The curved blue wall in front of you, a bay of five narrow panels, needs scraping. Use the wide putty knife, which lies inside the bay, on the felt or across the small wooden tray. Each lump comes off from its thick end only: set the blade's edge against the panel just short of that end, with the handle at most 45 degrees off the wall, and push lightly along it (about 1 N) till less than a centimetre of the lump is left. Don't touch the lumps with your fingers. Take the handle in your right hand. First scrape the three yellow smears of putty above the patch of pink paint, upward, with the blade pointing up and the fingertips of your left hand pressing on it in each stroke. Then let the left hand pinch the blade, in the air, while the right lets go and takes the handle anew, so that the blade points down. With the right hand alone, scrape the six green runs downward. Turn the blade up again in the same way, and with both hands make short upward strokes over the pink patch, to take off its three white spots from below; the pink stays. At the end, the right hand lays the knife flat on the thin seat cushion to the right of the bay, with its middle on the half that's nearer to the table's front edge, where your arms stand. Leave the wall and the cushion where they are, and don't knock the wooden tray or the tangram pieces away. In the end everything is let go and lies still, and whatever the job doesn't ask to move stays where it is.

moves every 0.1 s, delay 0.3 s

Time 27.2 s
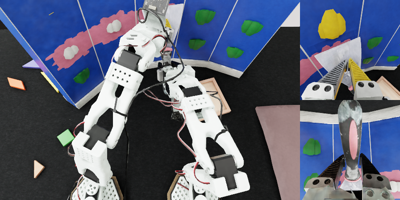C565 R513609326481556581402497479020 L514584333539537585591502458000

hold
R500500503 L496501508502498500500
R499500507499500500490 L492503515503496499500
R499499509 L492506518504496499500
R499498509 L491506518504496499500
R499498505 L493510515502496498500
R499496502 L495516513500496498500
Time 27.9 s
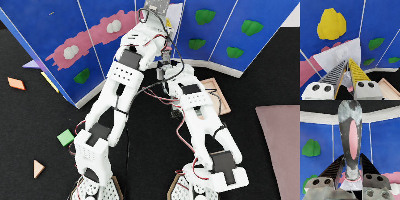C565 R512609328481556581402497479020 L514586337537534586591502460000

R499487499 L495507508501497498500
R499480498 L495498505503498498500
R499472499 L493490504506498497500
R499466500504499500490 L492483503509498496500
R498461501506499501490 L490479502511497496500
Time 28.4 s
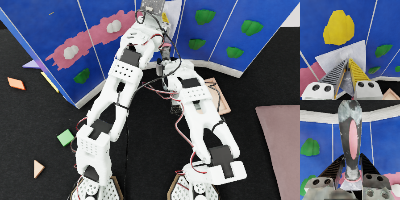C565 R513608328482561577402497480020 L513586341537525590592502461000

R498462500506499501490 L490480502510497496500
R498459502508499501490 L490478503511497496500
R497458501508499502490 L490476503512497496500
R497468502508499502490 L493473494510499497500
R498478503508499501490 L497470486507501498500
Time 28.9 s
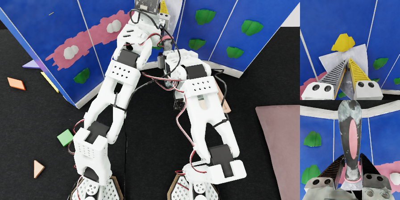C565 R513598327483565574402497480020 L512576341537506593593502463000

R498486501506499501490 L498475486505501499500
R505499492500499497490 L498487478499502496530
R511503484499499494490 L498494467494504493530
R513503482499499493490 L500499465492505493524
R517504483497499491490 L497501467493504489506
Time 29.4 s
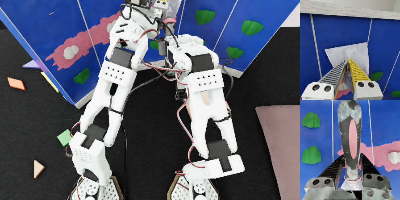C565 R513590328482559579402498479020 L510565335537495593593502463006

R518506484495498488490 L493500465494503484500
R513504489497499492490 L495500477497502490500
R512504491497498492490 L496501480498502489500
R515506488495497489490 L494506477495503484500
R518508487493497489490 L494507475494503482500
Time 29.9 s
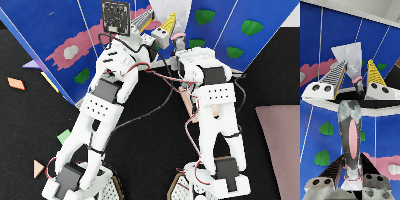C565 R520593321489566575403511477020 L508565319543498590589481458030

R517508488493497489490 L496510478494504482500
R516508489493496489490 L497512482494504482500
R516507489493496490490 L498513485494504482500
R516508490492496490490 L501515488493505483500
R515508491492495491490 L502517490493505483500
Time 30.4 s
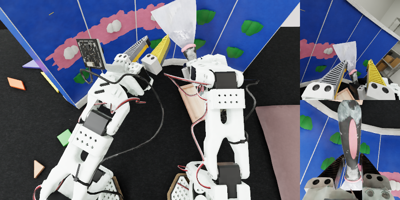C565 R528597316498574567409526468020 L506570308547495588575450457030

R514509491491495492490 L504519493493505483500
R514510492491494492490 L505521495493505483500
R514510493490494493490 L508525499491506484500
R513509493490494494490 L510528502490506485500
R513509494491494494490 L513532505490506486500
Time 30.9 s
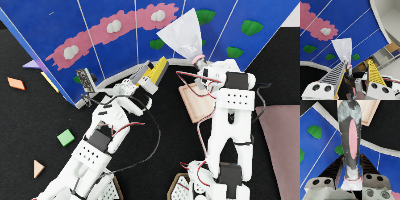C565 R536601312505582557417535456020 L508580304553491585552425460030

R513509494491494494490 L515534507489506486500
R513509496491494495490 L518533510489506487500
R511508497491494496490 L518529511491506488500
R508506497493495498490 L514521509494504491500
R506504498495497498490 L511516508496503494500
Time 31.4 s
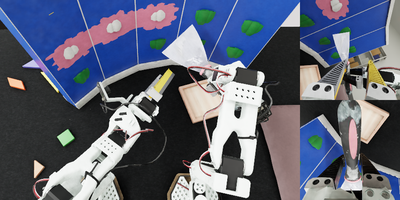C565 R543606310509589544426536442020 L515594307559488580524408469030

R505503499496497499490 L511514507496503495500
R504503499497497499490 L509513507496502496500
R503502499497498499490 L508509505497502496500
R502502499497498499490 L506507504498501496500
R502501499498498499490 L505506503499501497500
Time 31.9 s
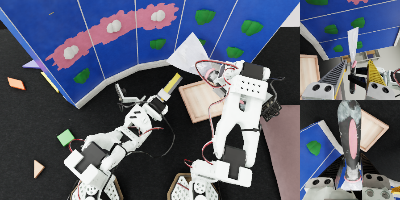C565 R546608309509592538431533436020 L521603311562488578512404476030

R502501498 L505506504499501498500
R501501498498498500490 L505506504498501497500
R501501499497498500490 L504505503498501497500
R501502499497498500490 L503505503
L502502502
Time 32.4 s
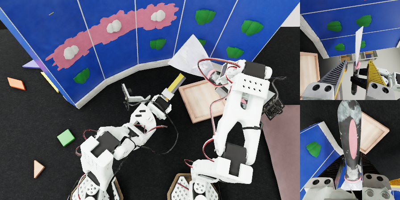C565 R547609309510593536433533434020 L523606313563487577507403478030

hold
hold
hold
hold
hold
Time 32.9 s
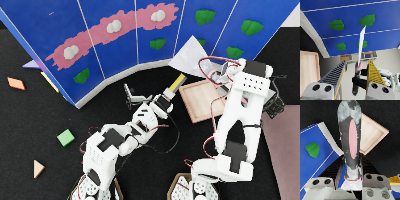C565 R547609309509593535433532432020 L524607313563488577506402479030

hold
L507496509503500497500
L514493518507499496500
L516489521508499495500
L515488520508499495500
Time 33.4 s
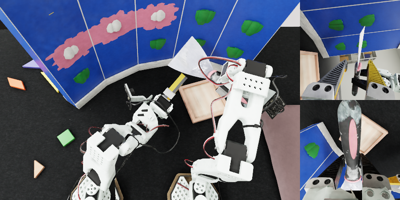C565 R547609309509594534434531432020 L525607315563485576504403477030

L513487516507500496500
L511486512505500496500
L506491506503500498470
L502498502501500500470
L500500500500500501482
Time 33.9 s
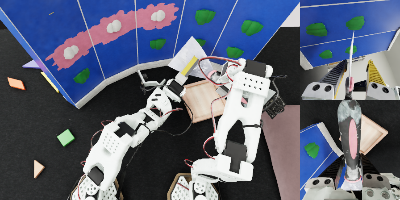C565 R547609309509594534434531432020 L532599323560467573493407464030

hold
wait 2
R500500500500500500523
R500500500500500500523
R500500500500500500519
R500500499500500500505 L500496500
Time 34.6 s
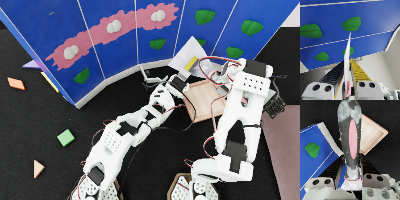C565 R547609309509593534434532432022 L533599323560467573492407464002

L499497500
L500497500
L500497500
R497486497505499499500 L500498500
R494472493510499497500
R494475495509498497500
R494477495510498497500
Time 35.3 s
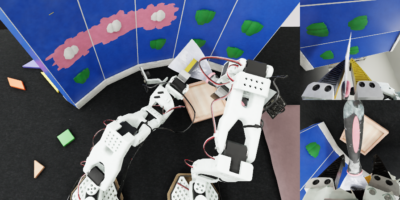C565 R547607309510593536434533433042 L533601324561471574495406467002

R494475494512499497500
R494477494512498497500
R496490497509519511500 L499496500499502494499
R497497499508539525500 L499494500497504489499
R498500500508545529500 L500499501494505489499
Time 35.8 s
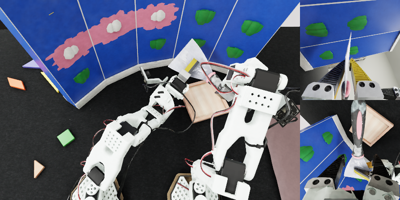C565 R546594305515583554437550441042 L533601324561471574495406467002

R499501500508544529500 L501505501492505491499
R499501500508544529500 L500507502492504492499
R499500500509544529500 L501507502493504491499
R500500500509543528500 L501508502493505491499
R500500500509542528500 L501507501492505492499
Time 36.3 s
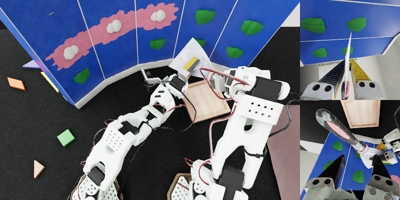C565 R545593305515583554401510512042 L533600324560466572478406475002

R500500501508542529500 L501507501492505492499
R499500501509542529500 L501507502492505491499
R499501500508541529500 L501508502492505492499
R499501500508540529500 L500507502493504492499
R498501501508540529500 L501507501492505492499
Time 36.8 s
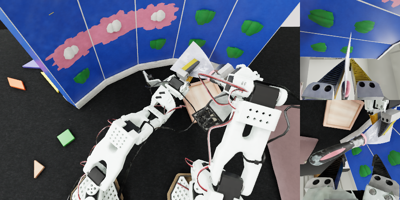C565 R546593305515582555450458576042 L533603325560466572461408489002

R498500501508540529500 L501507501492505491499
R498500501508540529500 L501508501492505491499
R497500501508540529500 L501508502492505492499
R497500501504522516500 L500505501495503496499
R498500501501504504500 L501503500
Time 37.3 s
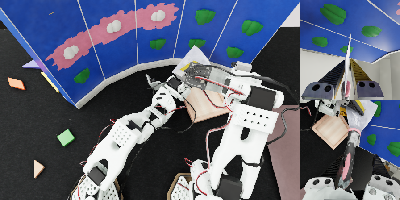C565 R546593304514582556541444572042 L533605326560465572447415503002

R498500501 L501502500
R498501501 L501503500
R498501501 L501503500
R498501501 L500503500
L500502499
L500502500
hold
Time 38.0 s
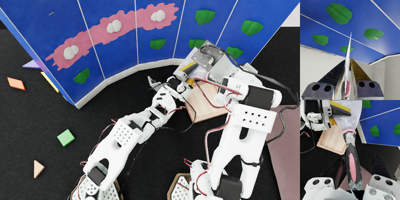C565 R546594304513582556561449560042 L533606326560465571444418507002

hold
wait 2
R501507502495500501500 L500500500500501499499
R501512504491500502500 L500501500499501498499
R501513505490500502500
R501510503493500502500 L500498500500501498499
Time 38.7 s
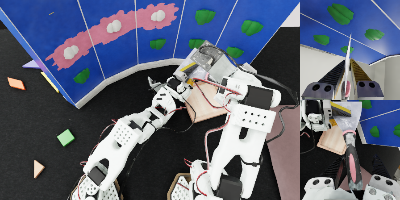C565 R545594305513583555561450561042 L533607326561466572444418508002

R501508503495500501500
R502506503496501501500
R503506504497501501500
R503506504497501501500
R504507504497501501500
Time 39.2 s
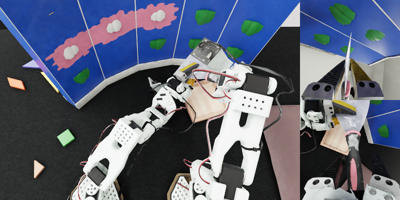C565 R546599307510588546563459566042 L533607326561465572442419509002

R503504502
R502502501499501500460
R501500501500501500460
R502500500500501500470
R502501500500501500480
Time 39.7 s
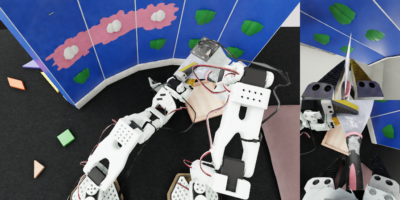C565 R546601308509591542563462568030 L533607326561465571442419510002

R502500500500501500480
R501501500499501500480
hold
hold
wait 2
L500500500500500500521
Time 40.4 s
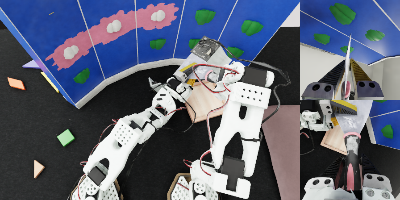C565 R546601308509590542563462568021 L533607326561465571442419510002

L500500500500500500521
L499500500500500500516
hold
hold
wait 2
L498506495501499505507
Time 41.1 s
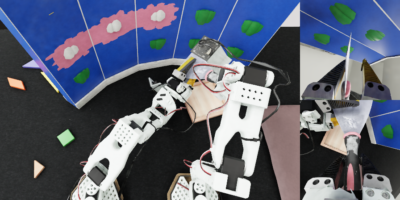C565 R546601308509590542563462568021 L533607326561465571442419510021

L496511490502497511507
L491515485501496516505
L487517481500496519500
L485519479499496520500
L483519478498497520500
R501493501504493495490 L477513491496494516500
R502487502507487490490 L471506505495490513500
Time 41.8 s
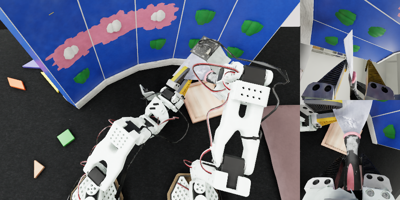C565 R546602308509591540563464568021 L528612319563477574461408505028

R504484504509485488490 L469502510496488512500
R504484504509486488490 L469502508495488511500
R504484504509486487490 L470502505495489510500
R504483504510486486490 L469502504495489511500
R503484504509487486490 L470502503494489511500
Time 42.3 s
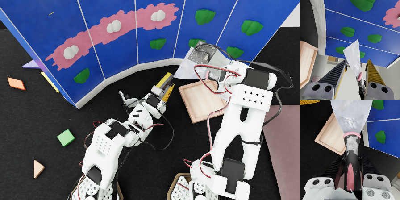C565 R547598309512586549544451575021 L516613318555492583479402504028

R503485504508488486490 L470502502494489510500
R504484504508488485490 L470502500493489509500
R504484503507488485490 L471502499493490509500
R503484503507489484490 L472501498493490509500
R503483504508489484490 L472502497493490509500
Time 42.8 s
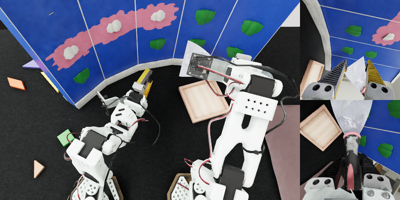C565 R548591312517575564512434574021 L502612319540506592493401509028

R503482504508490483490 L472501496493490509500
R504483503507490483490 L473502495492490509500
R504482503507491482490 L474501494492491508500
R503481503508491482490 L475501492492491507500
R503481503508492482490 L475501492492491507500
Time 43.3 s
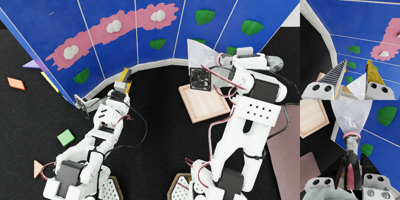C565 R550585314522564574479429567021 L489610318523519595505402519028

R503482502507492481490 L476501491492491507500
R504482502506493481490 L477499491492491506500
R504482502506494481490 L477497491493491506500
R503482502506494480490 L478497490493491506500
R503482502506494480490 L479498489492492506500
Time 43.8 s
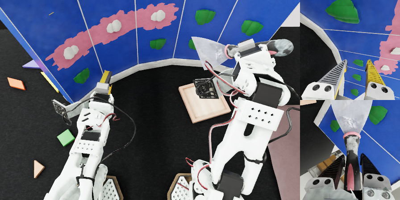C565 R551578315527549583449435555021 L477609314506533594511406532028

R504482502506495480490 L479499488491492505500
R504481502506496480490 L480499487491492504500
R503481501506496480490 L482499487492492504500
R503482502505496479490 L483499486491493504500
R503483502504497479490 L483499485491493504500
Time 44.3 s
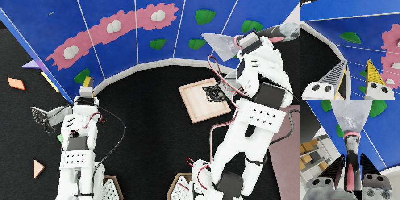C565 R553571317531533589424452544021 L467608308490545589513412546028

R503483502505498480490 L484498486491493503500
R503490502503499488490 L490500491494495502500
R503492501502500489490 L492501491494496501500
R502490502502499487490 L491501489493495501500
R502488501503500487490 L491500490494495501500
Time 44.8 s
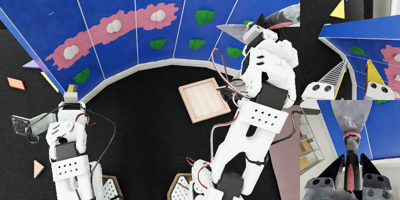C565 R554565318533517593411475537021 L460606303478553582512419557028

R502492501502500492490 L495501494496497501500
R502493500503500493490 L496502494496498501500
R502493501502500491490 L495502493495497501500
R502493501502500490490 L494501492494497501500
R502492501502500491490 L494501492494497501500
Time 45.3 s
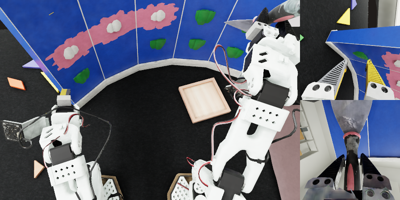C565 R554562319534510593407488535021 L458606299473559576510423563028

R502491500502500491490 L494502492494497500500
R501494500502500494490 L496503495495498500500
R500496499502500497490 L498503497497499500500
R500497499 L499504498
R500497500 L499504498497500499500
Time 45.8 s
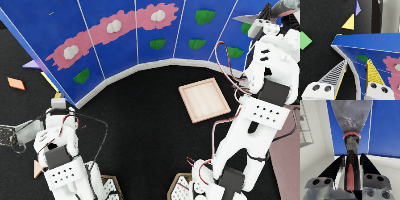C565 R555560320535504594406499535021 L455604297469561573509425566028

R501497499 L499504498497500499500
R501497499 L499505498497500499500
R500498499 L500503499
R500498499 L500502499
R500498500
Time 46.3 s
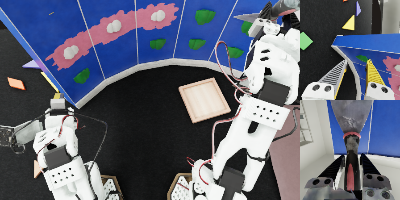C565 R555560320535504594406499535021 L455604296468561572508426567028

hold
hold
R502500503
R504501506501501500490
R506502509502501501490
R506503510
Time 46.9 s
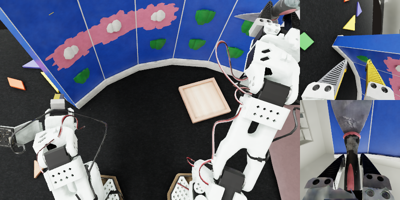C565 R555559320535502594406500535021 L455605296468562572508426567028

R504513507
R501520503
R500525501
R501527502
R501528502
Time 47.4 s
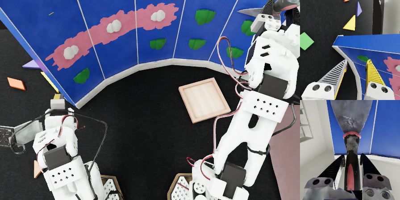C565 R557561323536498593407500536021 L455605296468562572508426567028

R501531503497500502490
R502536504495500503490
R502537504495500503490
R502541504494500503490
R502545505493500504490
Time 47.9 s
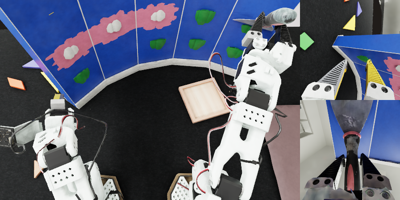C565 R556569322536491593407500536021 L455605296468562572508426567028

R502545505493500504490
R501534502497500502490
R500524500
R500529501
R501530501497500502490
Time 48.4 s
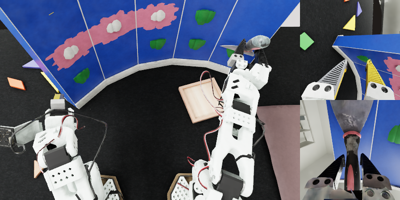C565 R557587324536498593407500536021 L455605296468562572508426567028

R501528501
R500529501
R500529500
R499521498
R498514496
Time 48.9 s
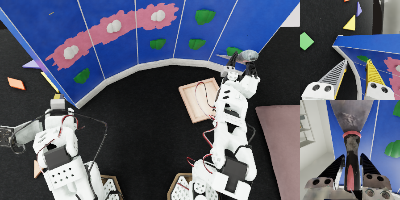C565 R557599324537499593407500537021 L455605296468562572508426567028

R486491486500497501490
R474473477500493501490
R470453482505491499490
R469447488506489499490
R472443496507489499490
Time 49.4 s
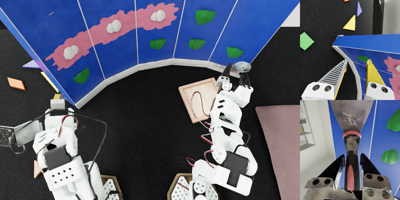C565 R555601319536502593407500536021 L455605296468562572508426567028

R475443501506489499490
R476446507505489500490
R477448510505489500490
R478452517503489501490
R478454522503490501490
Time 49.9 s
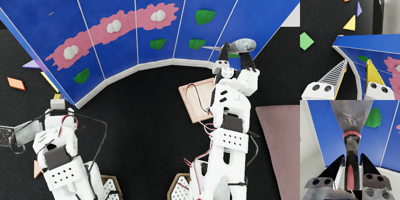C565 R542573318519493598402500519021 L455605296468562572508426567028

R485475515501493501490
R493495506500497501490
R498504502
R498503502
R497503501
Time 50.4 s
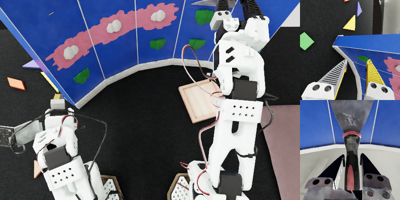C565 R535556324508487599400500508021 L455605296468562572508426567028

R497503501
R498502501
hold
hold
hold
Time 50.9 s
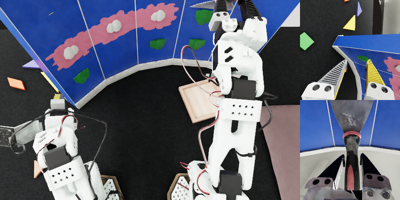C565 R535557324507488599400500507021 L455605296468562572508426567028

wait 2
R500501504
R500502508
R500501510
R500500509
R500508505
R501517501
